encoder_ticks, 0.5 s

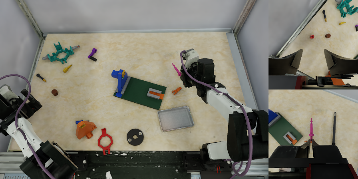R joints 7 78 40 4 -14 -10, 368 -226 109, 76 34 -56, 41 -91 0, 7. L joints 49 52 32 -23 18 -1, 210 465 113, 68 32 -66, 58 -78 22, 85. Camera -167 -35 953, 49 4 -87, 1 -100 -4
2132,2935,2505,2090,1890,1930,7,2606,2645,2412,1784,2254,2036,85

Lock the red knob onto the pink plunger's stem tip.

2132,2935,2505,2092,1890,1930,0,2303,2844,2464,1847,1775,1734,86
